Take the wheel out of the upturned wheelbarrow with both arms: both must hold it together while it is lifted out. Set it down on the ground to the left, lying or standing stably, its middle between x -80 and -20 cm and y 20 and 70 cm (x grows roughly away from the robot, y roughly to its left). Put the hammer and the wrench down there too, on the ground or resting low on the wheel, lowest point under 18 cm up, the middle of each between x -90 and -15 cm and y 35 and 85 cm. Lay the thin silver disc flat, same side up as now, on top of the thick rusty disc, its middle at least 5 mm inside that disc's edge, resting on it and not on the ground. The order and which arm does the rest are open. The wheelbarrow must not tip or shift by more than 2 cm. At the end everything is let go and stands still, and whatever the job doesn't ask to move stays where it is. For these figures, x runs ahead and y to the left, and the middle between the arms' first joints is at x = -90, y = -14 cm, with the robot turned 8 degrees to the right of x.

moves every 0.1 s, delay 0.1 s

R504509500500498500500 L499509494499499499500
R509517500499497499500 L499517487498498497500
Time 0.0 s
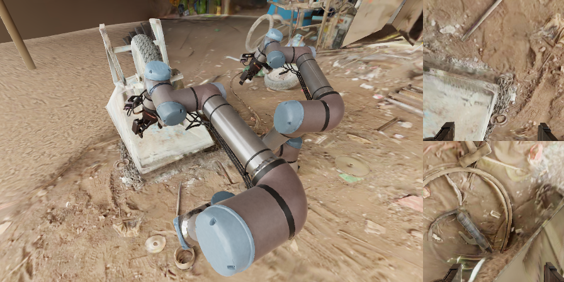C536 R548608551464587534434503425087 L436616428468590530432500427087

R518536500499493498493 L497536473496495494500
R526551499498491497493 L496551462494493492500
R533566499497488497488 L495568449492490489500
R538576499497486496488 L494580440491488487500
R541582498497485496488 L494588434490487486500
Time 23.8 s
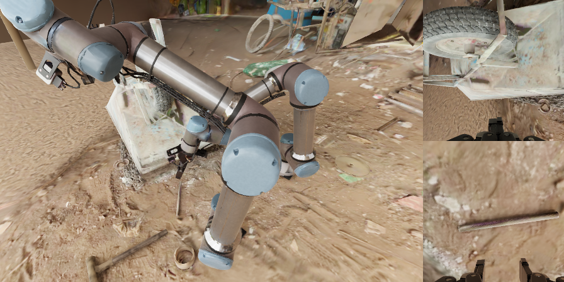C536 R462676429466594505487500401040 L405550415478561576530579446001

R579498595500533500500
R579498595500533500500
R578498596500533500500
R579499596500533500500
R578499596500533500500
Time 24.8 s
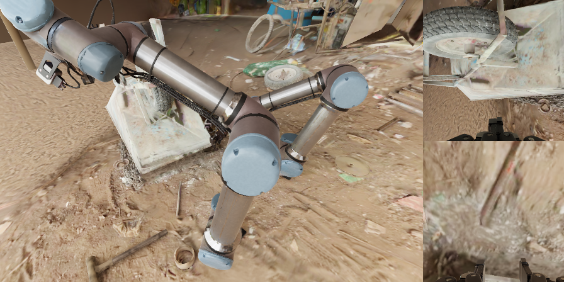C536 R508675488476594525427500432040 L405550415478561576530579446001

R576501595500532500500
R576501595500532500500
R577502595500532500500
R578502594500532500500
R580504592499531500500
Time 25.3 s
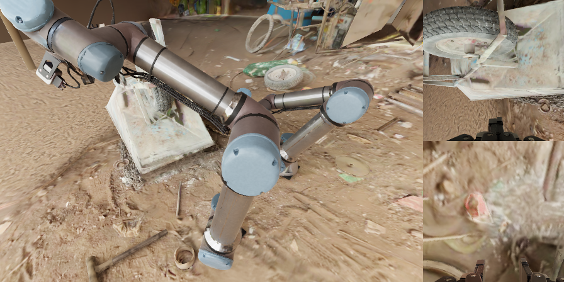C536 R530675518486594532409500459040 L405550415478561576530579446001

R583505590499531500500
R586507587499530500500
R589509584500529500500
R592511580500527500500
R595514577500526500500
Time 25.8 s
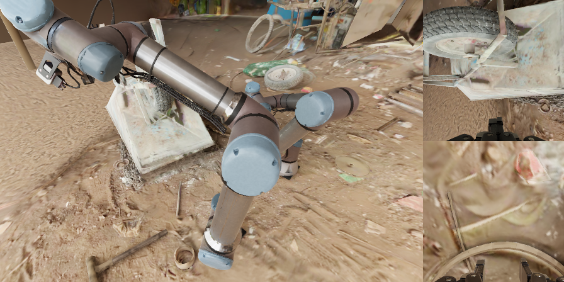C536 R554676546496594534400500490040 L405550415478561576530579446001

R598517573500525500500
R600519569499524500500
R602521565499523500500
R603522562499522500500
R599521559500520500500
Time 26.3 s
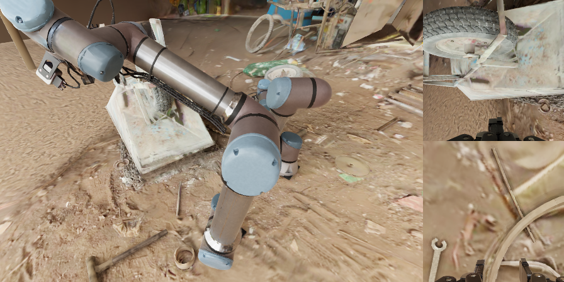C536 R583681568505594534401500516040 L405550415478561576530579446001

R595520555500519500500
R583518547500516500500
R573516541500514500500
R558513533500511500500
R546510526500509500500
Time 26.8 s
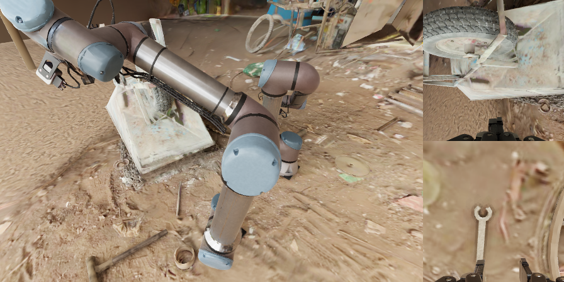C536 R610687584512594532406500535040 L405550415478561576530579446001

R531507518500506500500
R519504511500504500500
R510502506
R505501503
R503500502
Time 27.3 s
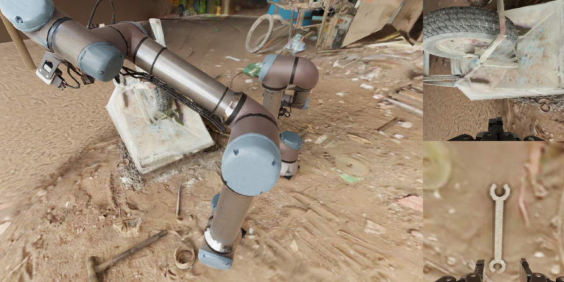C536 R619689589514594531409500540040 L405550415478561576530579446001

hold
hold
hold
hold
hold
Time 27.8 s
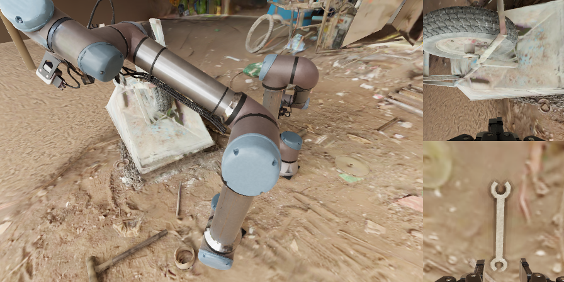C536 R619689590514594531409500541040 L405550415478561576530579446001

hold
R499509499
R498518499
R498532498
R497545497
R497548497
R497549497
R498542498
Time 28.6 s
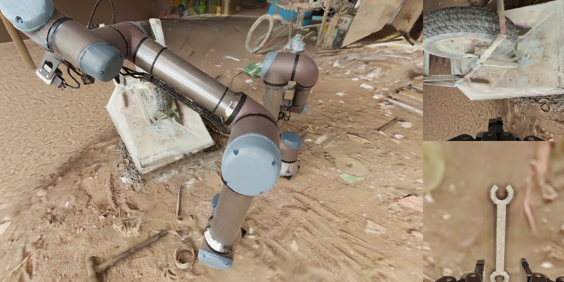C536 R619698589514594531409500541040 L405550415478561576530579446001

R498534498
R498523499
R499515499
R499508499500501500460
R499505499500501500460
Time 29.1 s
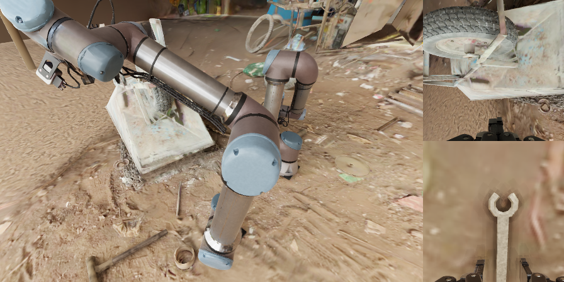C536 R619707589514594531409500541040 L405550415478561576530579446001

R499502499500501500460
R499502499
R499501499500500500471
R499501499500500500481
R499501499500500500481
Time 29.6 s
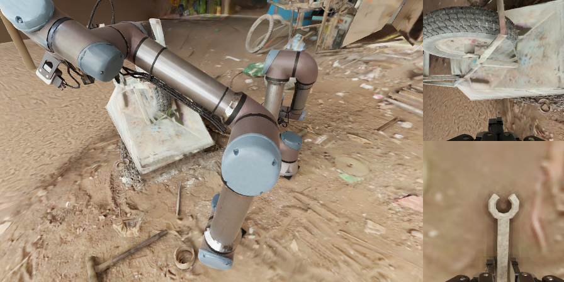C536 R619708589514594531409500542019 L405550415478561576530579446001

R499501499500500500481
hold
hold
hold
hold
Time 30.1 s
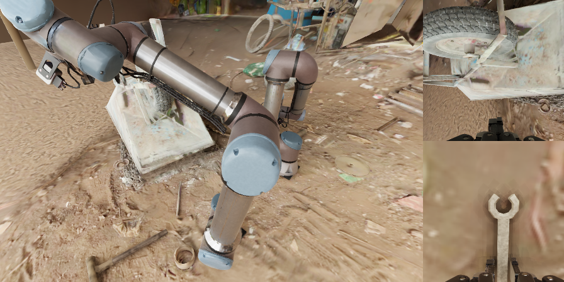C536 R619708589515594532409500542019 L405550415478561576530579446001

R499489499
R499477499
R499469499
R500462501
R500470501
R500479501
R500487501
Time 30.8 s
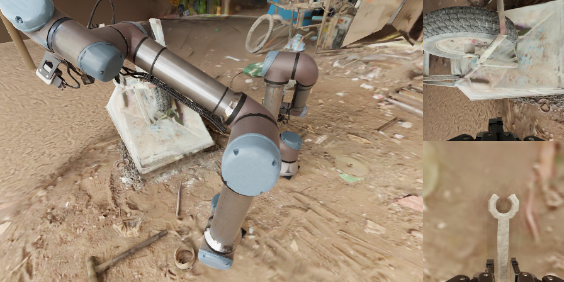C536 R619701589514594531409500542019 L405550415478561576530579446001

R500493501
R500495501
R500497501
R500497501
R500498501
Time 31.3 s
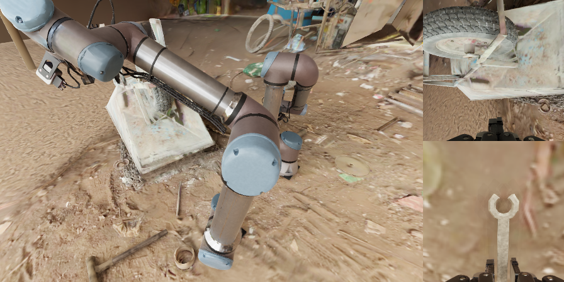C536 R619699589514594531409500542019 L405550415478561576530579446001

hold
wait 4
R493494495
R487487491
R470474480499498500490
R457463470499497500490
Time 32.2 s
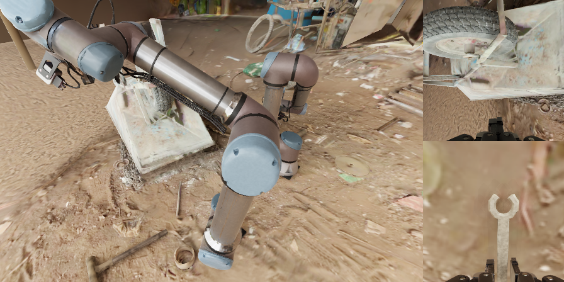C536 R617697588514594531409500542019 L405550415478561576530579446001

R440458459499492500490
R427456450500488500490
R417463443500481500490
R411470438500475500490
R407479435500470500490
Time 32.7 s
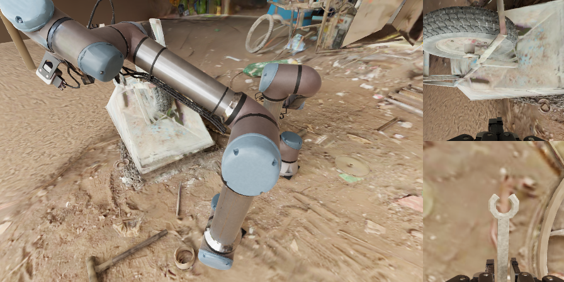C536 R599685577511594532405500533019 L405550415478561576530579446001

R405485434500466500490
R405489432500464500490
R405491430500462500490
R407493426499462500490
R409494423499461500490
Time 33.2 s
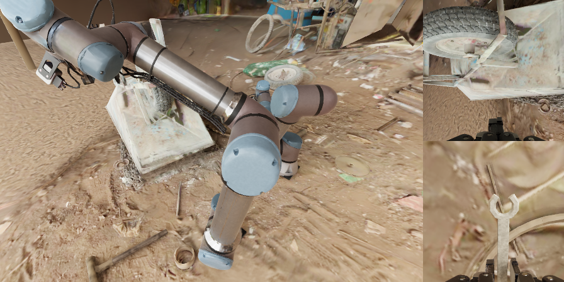C536 R571679557499594535400500498019 L405550415478561576530579446001

R412495420499461500490
R415496417500460500490
R419496413500460500490
R421496411500459500490
R424496408500459500490
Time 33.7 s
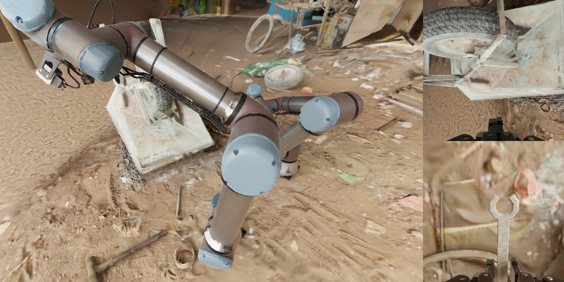C536 R544678534486594531409500459019 L405550415478561576530579446001

R427497406500459500490
R428498405500459500490
R430498404500459500490
R430499403500460500490
R431499403500461500490
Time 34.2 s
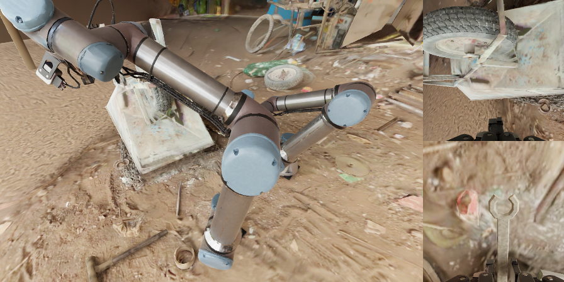C536 R522677506474594522434500425019 L405550415478561576530579446001

R432500402500463500490
R433500401500464500490
R434501400500466500490
R434502400500468500490
R435503399500470500490
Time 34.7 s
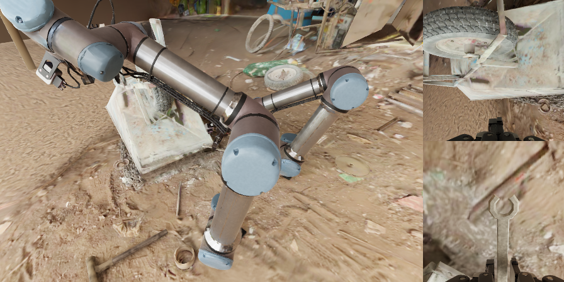C536 R501676477468594511468500405019 L405550415478561576530579446001

R436503399500472500490
R437504398500474500490
R439505397500476500490
R439505397500477500490
R440506397500479500490
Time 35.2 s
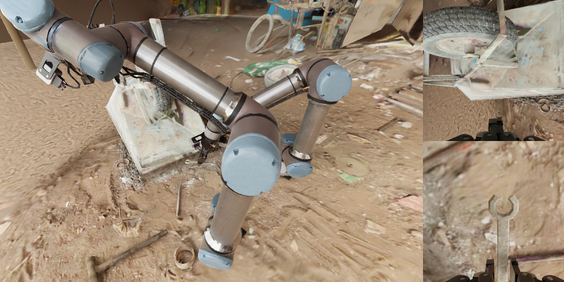C536 R482677447466594501496500400019 L405550415478561576530579446001

R440506397500479500490
R441506397500480500490
R442507397500480500490
R443508396500480500490
R445510395501481500490
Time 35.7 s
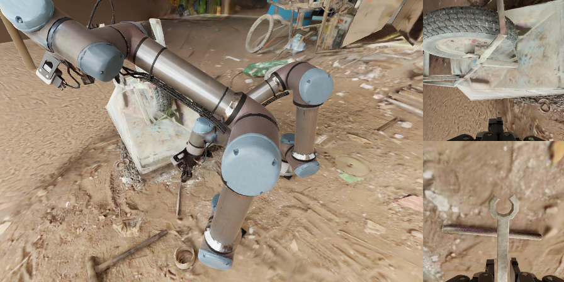C536 R464678417466594494518500402019 L405550415478561576530579446001

R447512394501482499490
R449514394501483499490
R452516393500483499490
R454518392500484500490
R457519391500485500490
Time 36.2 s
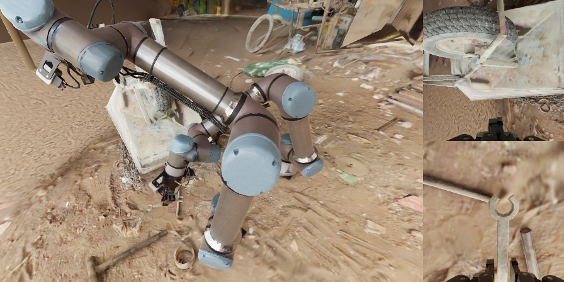C536 R448681385468594488536500407019 L405550415478561576530579446001

R459521391500486500490
R461522391500487500490
R462529393500487500490
R464536396500488500490
R469549411500490499490
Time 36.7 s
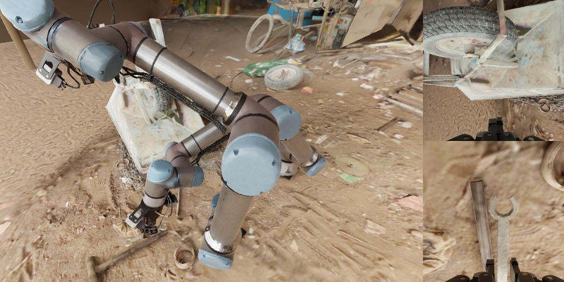C536 R435687353470594483549500413019 L405550415478561576530579446001

R475560425500492499490
R482564446500495499490
R488564463
R492555476
R495545485
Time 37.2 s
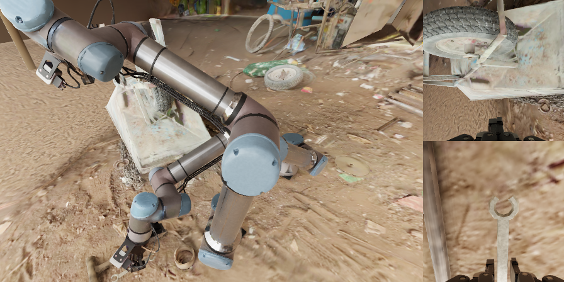C536 R428703332472594481556500417019 L405550415478561576530579446001

R497531491
R499520495
R500512497500500500526
R500507499500500500526
R500504499500500500526
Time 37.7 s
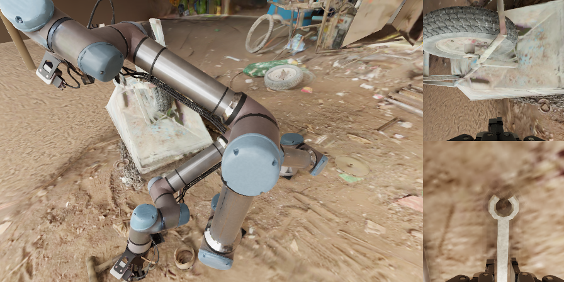C536 R427711329472594481556500417019 L405550415478561576530579446001

R500503500500500500526
R501503500501500500521
R501502500500500500505
hold
hold
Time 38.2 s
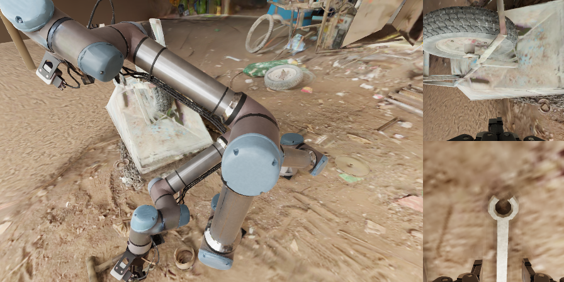C536 R427712329472594481556500417045 L405550415478561576530579446001

hold
hold
hold
hold
R499498500
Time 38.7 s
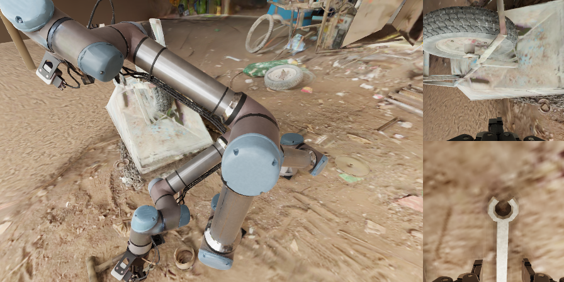C536 R427713329472594481556500417045 L405550415478561576530579446001

R499498500
R499498500
R499498500
R499498500
R499498500
R499498500
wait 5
R501490501
R502479502
R504457507
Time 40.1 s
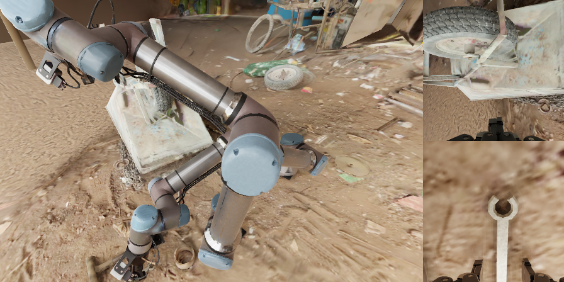C536 R427712329472594481556500417045 L405550415478561576530579446001

R507438512501501500500
R514429532501504500500
R521425551501508500500
R528437573500512500500
R534451590500515500500
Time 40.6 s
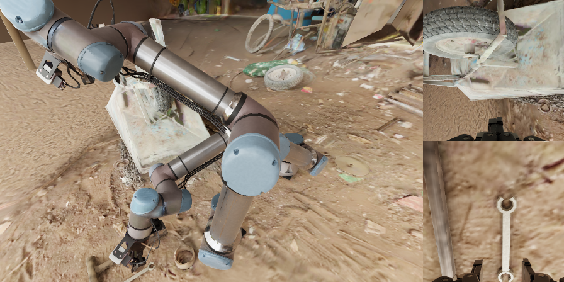C536 R429694335471594482554500416045 L405550415478561576530579446001

R538463601500517500500
R541472608500519500500
R544477610500520500500
R546479611500520501500
R548479610500521502500
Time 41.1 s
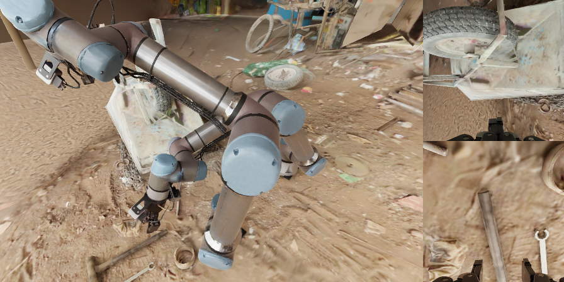C536 R440682365468594487538500408045 L405550415478561576530579446001

R550479609500521502500
R553479608500522503510
R556479606500523504511
R559479605501524504540
R562479603501524505540
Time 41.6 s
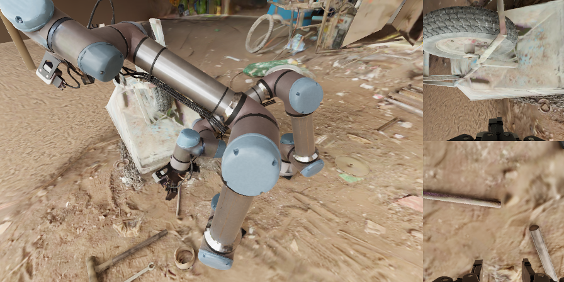C536 R454675398463593495517501401049 L405550415478561576530579446001

R563479602501525506536
R565479601501525506532
R565477601500525506520
R565476600500526506506
R563470599498526506500
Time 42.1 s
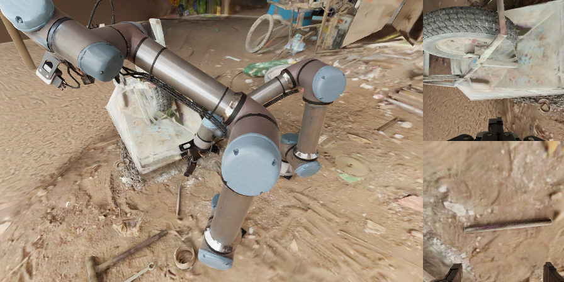C536 R472667429458591506491502400087 L405550415478561576530579446001

R561465598497527506500
R558457596495528505500
R554450594493529505500
R549441589490529504500
R545434585488530504500
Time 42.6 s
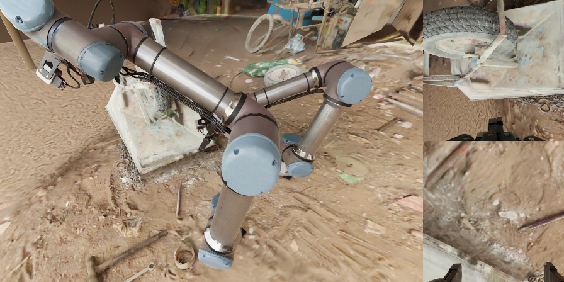C536 R489655459455588515463497407088 L405550415478561576530579446001

R540425580486530503500
R535417576484530503500
R530410571482530503500 L497501510500501499500
R527406568481529503500 L494502521500502498500
R525403565480529503500 L487505543501504496500
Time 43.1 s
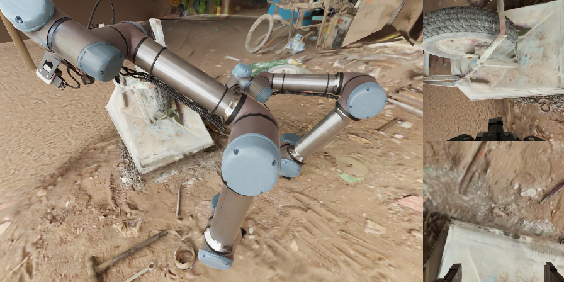C536 R500632483457589515437483424088 L404550416479561576530578446001

R523402564479529503500 L481507562501505494500
R521401563479530503500 L476510579502506492500
R519400563478530503500 L473511590502507491500
R508402564476534504500 L472512596502508491500
R498403565474537504500 L471513600502508490500
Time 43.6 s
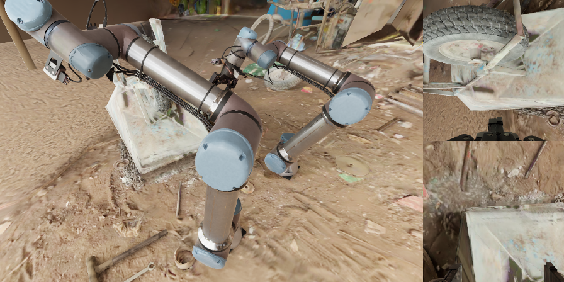C536 R507602503458590509418467452088 L398552434487561578532577445001

R478410563470541504500 L471513601502509490500
R460417561468544505500 L471514602502509490500
R439431555466546505500 L471514603502509490500
R423443550465548505500 L471514603502509490500
R408456544465548505500 L472514604502509490500
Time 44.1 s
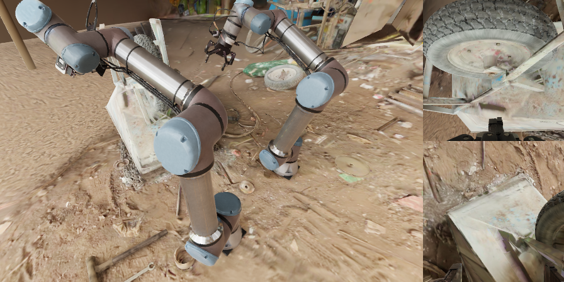C536 R499575521456590500410456502088 L389556464500560580535575444001

R397465539464549505500 L473515604502509490500
R390476531465547504500 L484519603499508488500
R385484526466545504500 L495523602497508487500
R391499514472537503500 L514529593492507487500
R397513504477530503500 L531533585489506487500
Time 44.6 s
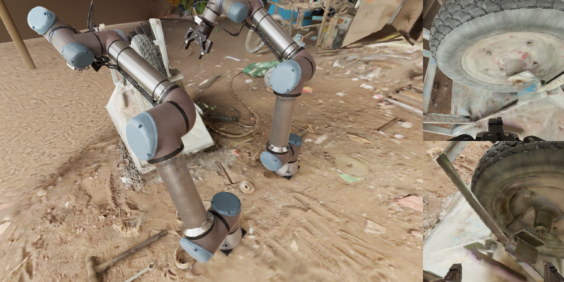C536 R470565532449586492428463559088 L382561494514559580538571441001

R414524494485521502500 L542533568487504488500
R428531487490513501500 L547532553486503490500
R446530486494507501500 L543526538488502492500
R459527486497504500500 L537521527490501494500
R473521490 L526514517493501496500
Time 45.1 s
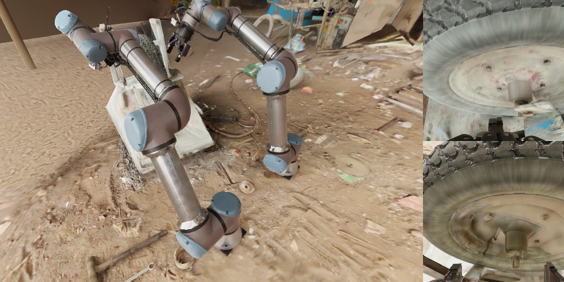C536 R445570531445583490444472578088 L393570514524566571543559431001

R483515493 L516510510496501498500
R490510496 L510505505
R495507498 L505501502
R497506499 L503500501
R498505500 L502499500
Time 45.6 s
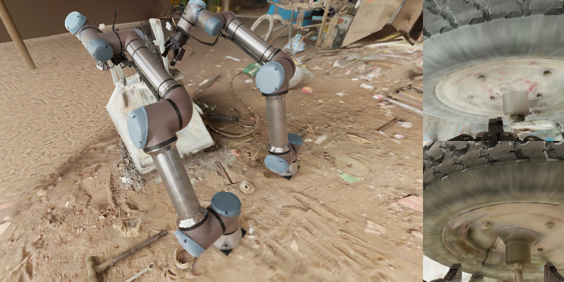C536 R440573529445583490445473579088 L398573517527568568544554428001

R498504500
R499503500
hold
hold
hold
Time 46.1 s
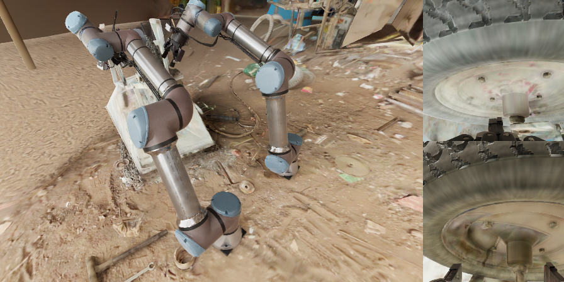C536 R440574528445583489445473579088 L398573517527568568543554428001

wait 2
R498503500 L502504502498500499500
R495507500 L504508504497500498500
R492513499 L507513506496500497500
R490517498 L508518509495500497500
R488521498 L509522510494500496500
R487522498 L510524511493500496500
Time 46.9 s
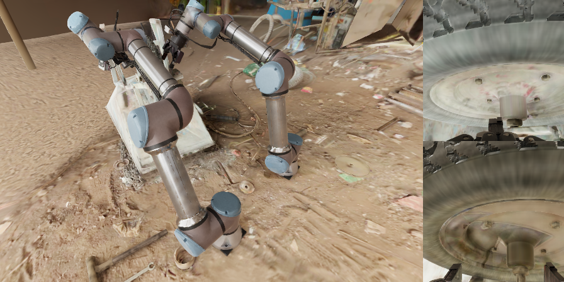C536 R438577528445583490445473579088 L400575518528570566544552427001

R487522497 L511523511494500496500
R487520497 L511521511495500497500
R488517496 L511518509496500498500
R490514496 L510515508497500499500
R492510497 L507509506
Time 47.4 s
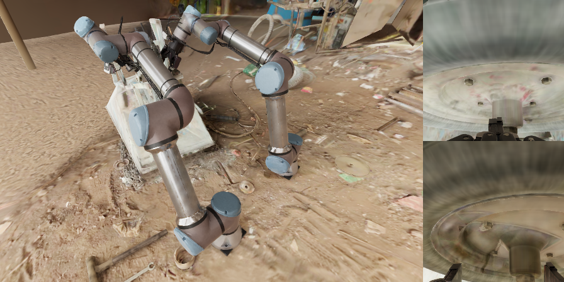C536 R435583528445583490445473579088 L403580521530572562546546424001

R495506498 L505504503
R497503499 L503502502
R498502499
hold
hold
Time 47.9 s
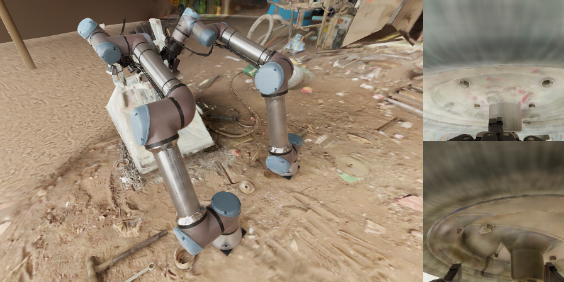C536 R433585527445583490445473579088 L405583522530573561546545423001

hold
R499500500 L501500501
R498500500 L502500501
R497500499 L503500501
R497499499 L503500501
R497498499 L503500501
R498498500 L503500501
R498498499 L503500501
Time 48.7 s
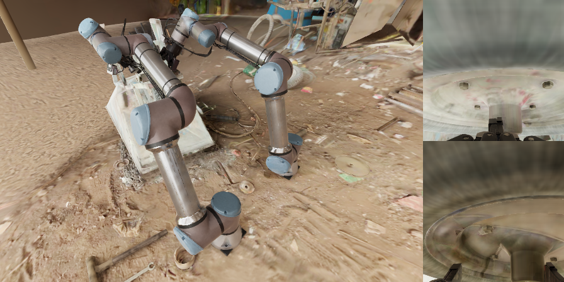C536 R432585527445583490445473579088 L405583522530573561546545424001

R498498499 L504500501
R498498499 L504500501
R498498499 L504500501
R498498499 L504500501
R498498499 L504500501
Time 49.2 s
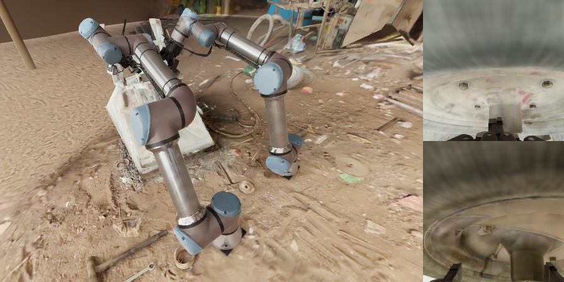C536 R432585527446583490445474579087 L405583522529573561546545424001

R498498499 L504500501
R498498498 L504500501
R498498498 L504500501
R498498498 L504500501
R499498498 L504500501
R500498499 L505499503
R501498500 L506499504
R501498501 L506498505
R502497501 L507498506
R502497502 L507497506
R502497501 L507497506
R502497501 L506497506
R501497500 L506498505
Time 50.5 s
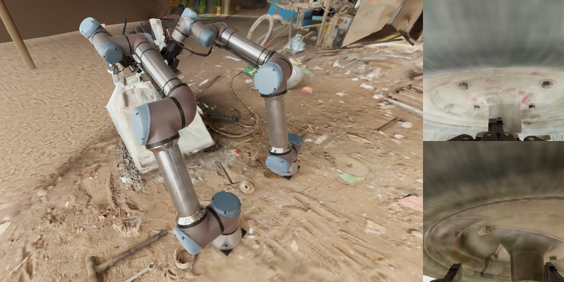C536 R433585528445583490445473579087 L405582523529574561546545424001

R502496500 L506496506
R502495500 L506495506
R501493500 L506494506
R500492499 L505493505
R499492498 L504493504
